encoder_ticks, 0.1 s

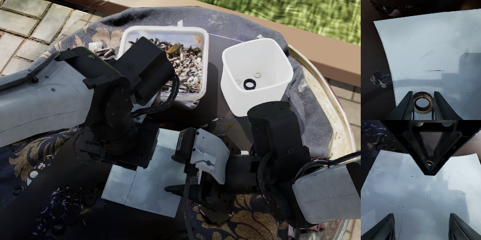R joints 26 116 45 30 -47 -38, 320 -15 17, 14 88 -45, 99 -11 10, 49. L joints -37 121 88 -51 -2 -24, 341 62 20, 12 -4 -99, -21 -98 1, 19. Camera 14 -54 699, 51 5 -86, 8 -100 -1
2345,3367,2564,2388,1516,1614,49,1627,3421,3051,1470,2024,1770,19

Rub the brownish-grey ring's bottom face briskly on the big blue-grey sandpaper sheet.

2352,3395,2556,2369,1549,1608,50,1566,3417,3039,1463,1990,1766,13
